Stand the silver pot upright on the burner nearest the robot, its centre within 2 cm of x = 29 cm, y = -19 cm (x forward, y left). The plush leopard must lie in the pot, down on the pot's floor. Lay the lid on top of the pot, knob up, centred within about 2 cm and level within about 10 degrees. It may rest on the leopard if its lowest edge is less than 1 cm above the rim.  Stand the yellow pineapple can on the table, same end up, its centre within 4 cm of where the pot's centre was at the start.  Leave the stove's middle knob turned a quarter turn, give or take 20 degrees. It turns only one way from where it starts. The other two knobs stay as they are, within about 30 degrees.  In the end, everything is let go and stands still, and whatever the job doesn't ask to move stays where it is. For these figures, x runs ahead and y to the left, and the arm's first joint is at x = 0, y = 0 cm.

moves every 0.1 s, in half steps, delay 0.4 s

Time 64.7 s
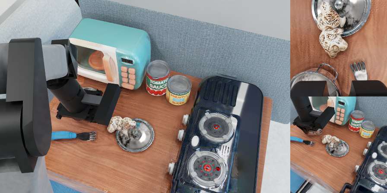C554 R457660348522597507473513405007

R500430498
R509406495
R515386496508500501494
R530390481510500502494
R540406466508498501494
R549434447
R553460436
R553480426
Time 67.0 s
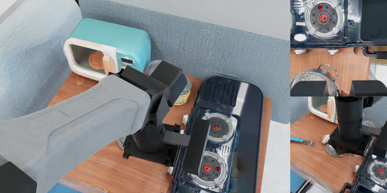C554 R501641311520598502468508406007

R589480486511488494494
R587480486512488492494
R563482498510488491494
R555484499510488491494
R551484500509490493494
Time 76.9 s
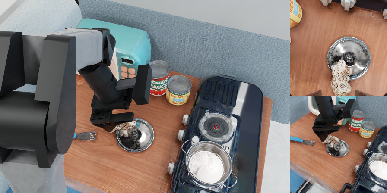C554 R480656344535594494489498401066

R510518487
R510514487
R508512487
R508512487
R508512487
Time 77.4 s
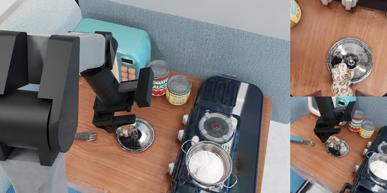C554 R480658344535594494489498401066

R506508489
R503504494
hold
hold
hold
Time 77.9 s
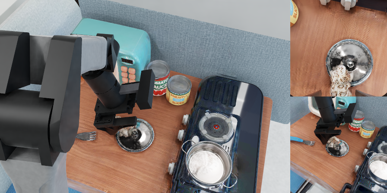C554 R481659343534594493489497401066

hold
R500500500500500500460
R500500498500500500460
R500500500500500500460
R500500500500500500468
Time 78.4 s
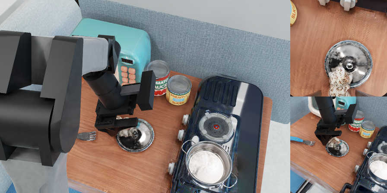C554 R481659343535594493490497401066

R500500500500500500477
R500500500500500500478
R500500500500500500478
R505490497
R507482495500498500490
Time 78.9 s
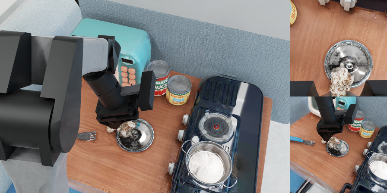C554 R481659343535594493490497401023

R518462491500494500490
R525440486500492500490
R538418480502488500490
R544404481506486499490
R552404478508484499490
R555412475506482499490
R556426467504482501490
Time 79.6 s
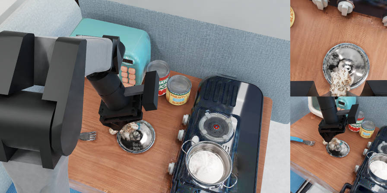C554 R485656340534594491492493401023

R557432463504482501490
R555434462504480501490
R555436460506480501490
R552436458506478503490
R552438458506478503490
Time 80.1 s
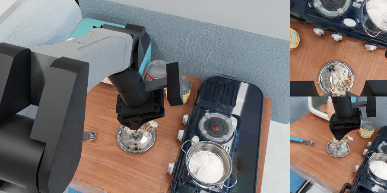C554 R497644333535593494498495400023

R552438458504478503490
R551438460506476501490
R557444463506476499490
R559452461508476499490
R563466462508476499490
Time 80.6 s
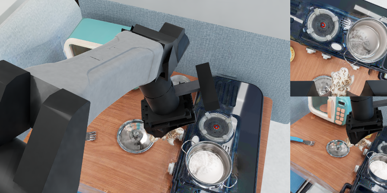C554 R510637323534594496505494400023

R565476464508476499490
R566488470511476496490
R567498477511476496490
R546500491511480496490
R530520501509482497490
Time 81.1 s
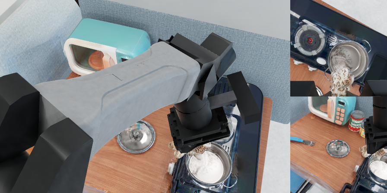C554 R523633311531595498514494401023

R517536509506484499490
R511538510504488501490
R506536515504492501490
R507526517507496497490
R505522519507498497490
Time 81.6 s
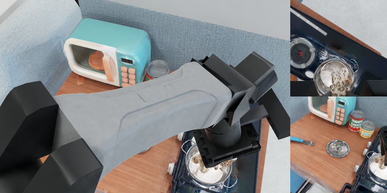C554 R532635306533594504522496403023

R501518518506498499490
R501516518
R499518516
R495522515
R493522515
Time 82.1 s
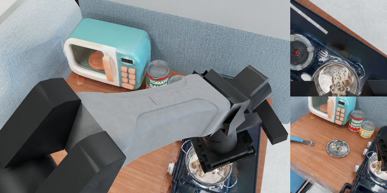C554 R532642307533594505524496403023

R491524515
R493516517
R497506520
R495504517
R495502515
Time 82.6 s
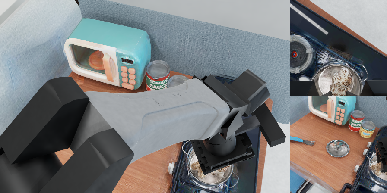C554 R532645307533594504524496403022

R495500515
R495500515
R495500515
R496500513
R496500510
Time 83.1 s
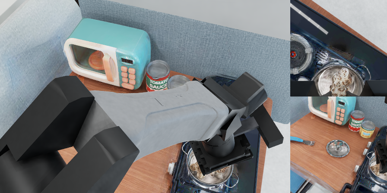C554 R533646307533594505525496403022

R497500506
hold
hold
hold
hold
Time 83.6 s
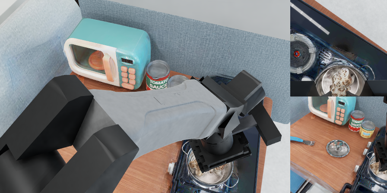C554 R532646309533594507525498403022

R500500498500500500524
R500500498500500500524
R500500498500500500523
hold
hold
hold
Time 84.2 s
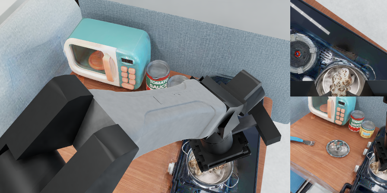C554 R532646309533594507525499403042

hold
hold
hold
R502490498
R502482498
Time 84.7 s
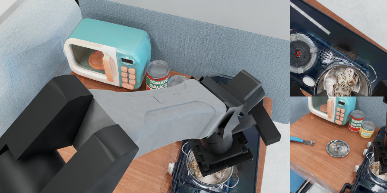C554 R532646309532594507525499403046

R502460500
R502438500
R504412503
R503396505
R480408513500492498484
R458426521500482502484
R436466530497474506494
R428494533496472510508
R429512535497470508500
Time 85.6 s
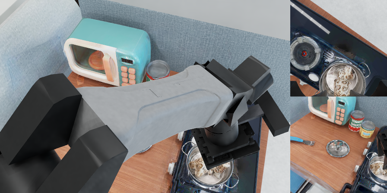C554 R533635311533594507525499403036

R430522533497470508500
R433528536497470508500
R440526543499470506500
R445530548501470504500
R443538547499470506500
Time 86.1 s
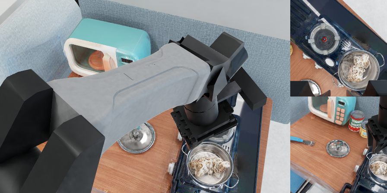C554 R520636318526596509541497409030

R442542543497470508500
R442540543497470506500
R463526530499478504500
R467522529499480504500
R471520528500482502500
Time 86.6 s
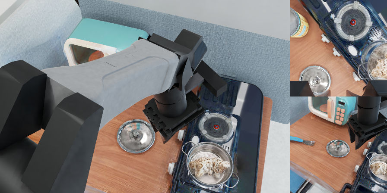C554 R507642325520597511558497419030

R476518524500484502500
R474516524500484502500
R478514521500486502500
R481514519500488502500
R485510516500490502500
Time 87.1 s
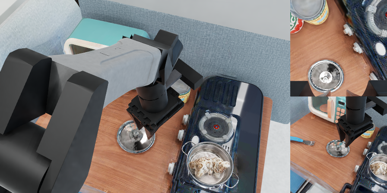C554 R500647331516598512568498427030

R487506516500490500500
R489504516500490500500
R487504516500490500500
R491504517502492500500
R493502517502492500500
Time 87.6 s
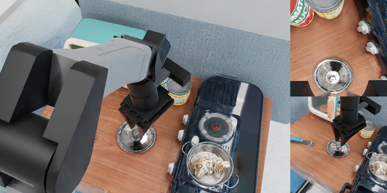C554 R496650333514598511572498430030

R493502519502492500500
R493500517502492500500
R495498515502494500500
R499494516504494499500
R502492514504496499500
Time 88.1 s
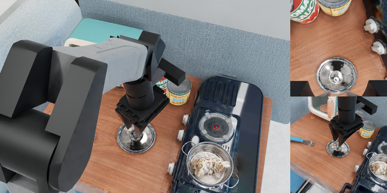C554 R494652334513599510574497433030

R502492514
R502492514
R502492514
R502494512
R501498506
hold
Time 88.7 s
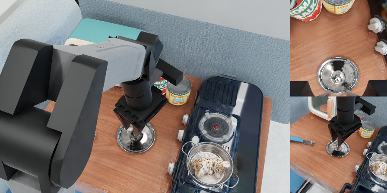C554 R493652334513599510575497434030

hold
hold
hold
hold
R502508498
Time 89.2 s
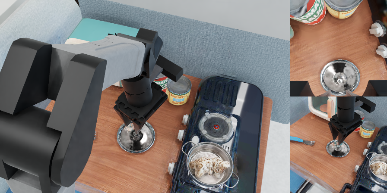C554 R494652336513598512576498435030

R505514497
R505524497
R507530495
R506532491
R504530487
R502528486
R502526488
R502528488
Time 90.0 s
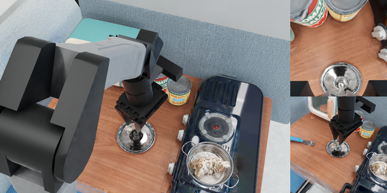C554 R494654337513598513576499435030

R502526486
R503524484
R503518484
R503516484
R501514484
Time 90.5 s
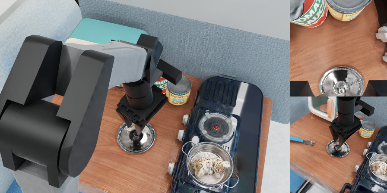C554 R494657338513598514577499436030

R501512482
R501512482
R501512480
R501510484
R502506490
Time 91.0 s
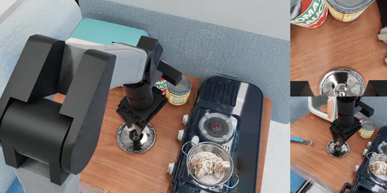C554 R495658338513598514577499436030

R503502496
hold
hold
hold
hold
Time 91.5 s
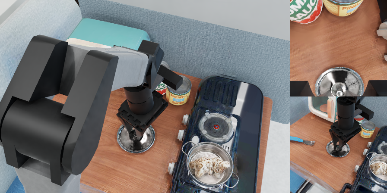C554 R495660336513599512576498435030

hold
R500500500500500500469
R500500500500500500469
R500500500500500500483
R500500500500500500489
R500500500500500500488
R500500500500500500489
R502490498
R505482497500496500490
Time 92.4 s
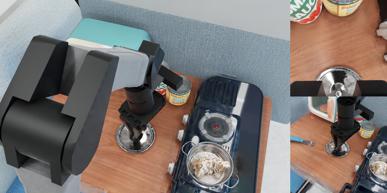C554 R495660336512599512576498435012

R513460494500494500490
R520440491500492500490
R526414490500490500490
R529394497505486497490
R531384497507484497490
R530384491507484497490
R529390483504484499490
R526394476502484500490
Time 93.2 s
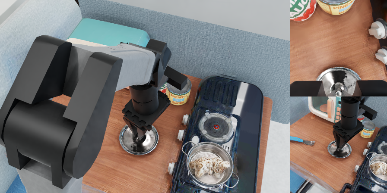C554 R498654333511599509578497438012

R532404467502482500490
R539412460502482500490
R549436449502482500490
R554456446502480500490
R556472446504480499490
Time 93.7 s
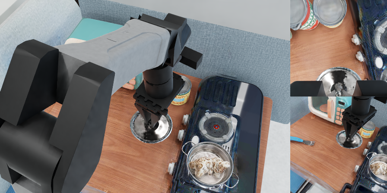C554 R506638332510599512583498444012

R557480451505478497490
R558486453507478497490
R556492457505478497490
R537492474505482497490
R534500481505486497490
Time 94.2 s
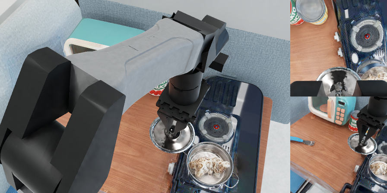C554 R518634321508599512587499450012

R529506486505490497490
R526508490504492499490
R527512486
R524514490
R519514493
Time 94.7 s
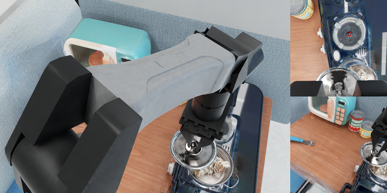C554 R527634314507599514590499457012

R515510496
R512508498
R512506498
R513508496
R511506498
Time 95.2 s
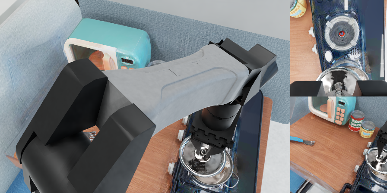C554 R531637311507599514591499458012

R509506497
R508504499
R506504499
hold
hold
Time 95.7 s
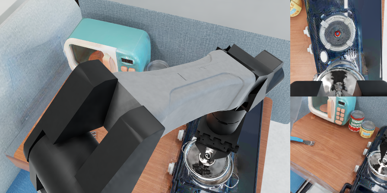C554 R533638310507599515591499458012

hold
hold
hold
R500500502502500500519
R500500502500500500518
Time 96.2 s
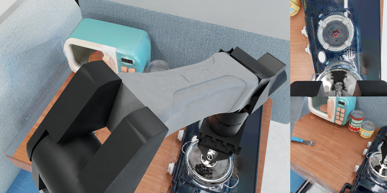C554 R534639310507599515591500459012

R500500500500500500518
hold
hold
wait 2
R498490498
R496482497
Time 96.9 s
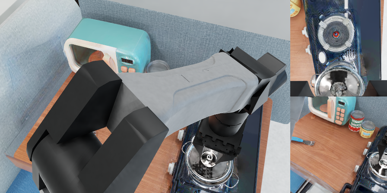C554 R534639310507599515591500459031

R495460495
R493436495
R488440522503498494469
R480452549506496489469
R470476568506494487483
R464488581507492483500
R471496586509496481500
R478504582509498481500
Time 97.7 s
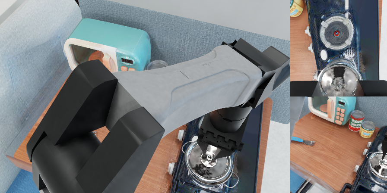C554 R533635311506599515592500460000

R481510580509500481500
R481520580509500481500
R482538574507500483500
R483548568507500485500
R494536548504502488500
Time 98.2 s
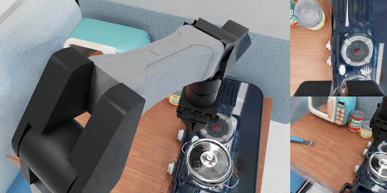C554 R526635327512597520595495468000

R500534536506502489500
R505530531506502487500
R504528527506502489500
R503530521504502490500
R505528517505502493500
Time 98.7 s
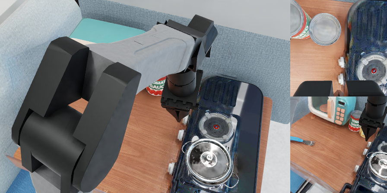C554 R522644338517596523595490471000

R507524509503502494500
R505518509
R507514507
R508514503
R508516499
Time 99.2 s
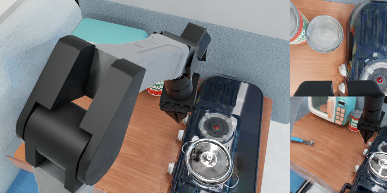C554 R522650339520595524595487472000

R506512501
R506512501
R506510499
R506506499
R505504497
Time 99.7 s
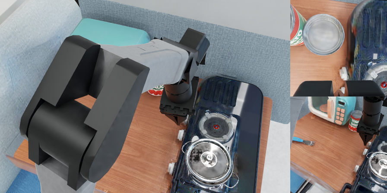C554 R522653340520595525595487471000

R506502499
R506500499
R504500499
R504500499
R504500499
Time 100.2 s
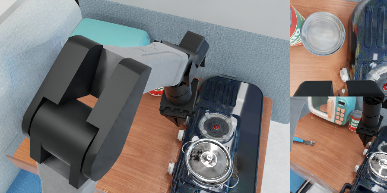C554 R522654340521595525595487471000

R504502499
hold
hold
hold
hold
hold
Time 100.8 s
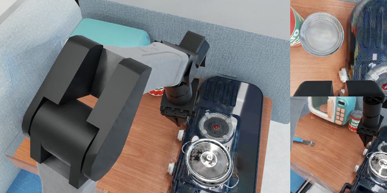C554 R523654340522594525595486471000

R498500498500498500500
R499500496498496500500
R497500491494492501500
R496498487494490501500
R495500483489488502500
R491500478487486504500
R491500480489488504500
R491498478489488504500
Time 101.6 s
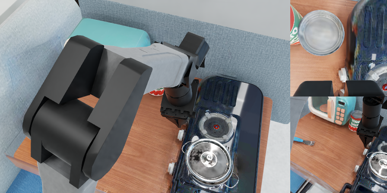C554 R523655339522595524595485474000

R490498476487488504500
R489498478489490504500
R489498480489490504500
R489498478489492504500
R489500478489494504500
